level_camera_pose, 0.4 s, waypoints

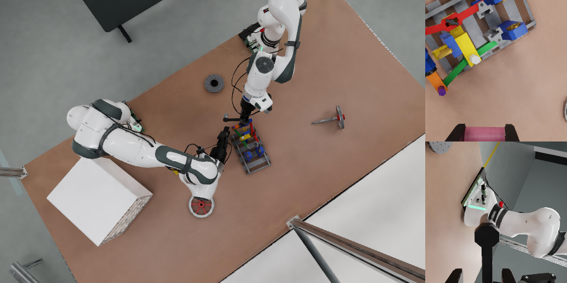R 60 1130 260, 32 32 89, -14 -92 38, 33. L 134 1127 312, -13 93 -35, -8 -36 -93, 34. Camera 1466, -1 98 18, 100 1 0
R515783315532532589486408538033 L534782328487593465492464407034

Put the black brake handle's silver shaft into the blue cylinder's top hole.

R521786327536531588487408537033 L534782328487593465492464407000
